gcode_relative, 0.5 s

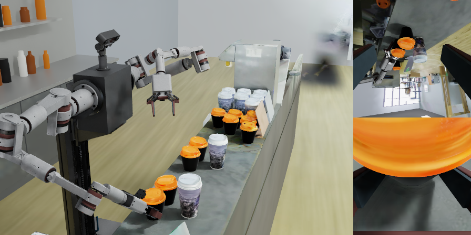R 480 -547 26, 21 71 -67, 96 -29 0, 66. L 381 -173 254, 31 -63 -71, 90 43 1, 77. Camera 983 -1679 837, -32 88 -34, 94 34 0

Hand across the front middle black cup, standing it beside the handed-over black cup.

T1 G91 G1 X-1.5 Y-4.9 Z3.9 A0.0 B0.0 C0.0 S78.2
T2 G91 G1 X0.0 Y0.0 Z0.0 A0.0 B0.0 C0.0 S78.2
